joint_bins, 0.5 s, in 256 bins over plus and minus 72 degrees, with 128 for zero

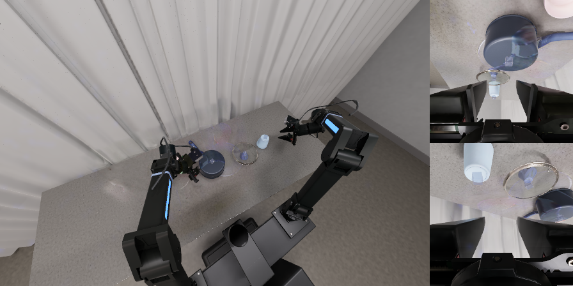R joints -54 115 86 -60 -43 -87, 318 -487 226, 55 39 -74, -55 83 4, 44. L joints -20 118 92 -46 33 60, 400 8 222, 5 -60 -80, 100 9 0, 43. Camera 127 69 884, 44 -27 -85, -52 -85 0

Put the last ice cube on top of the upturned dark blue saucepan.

128 128 128 128 128 128 136 129 128 128 128 129 128 131
